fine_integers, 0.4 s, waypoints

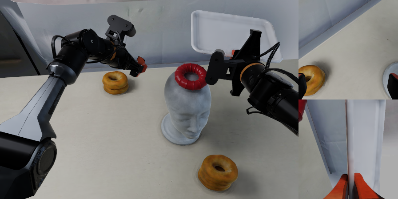R 429 -237 315, 91 -13 -41, 39 -15 91, 8. L 502 51 252, 52 -45 -73, -66 -75 -1, 99. Camera -17 33 727, 61 -5 -79, -8 -100 0
42861,-23667,31518,16720,13147,9582,836,50226,5080,25202,25302,-9525,10141,9940

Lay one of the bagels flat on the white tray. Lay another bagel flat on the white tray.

35140,-13307,33042,16677,14242,8688,0,58202,14902,13350,20506,-11345,11285,9980
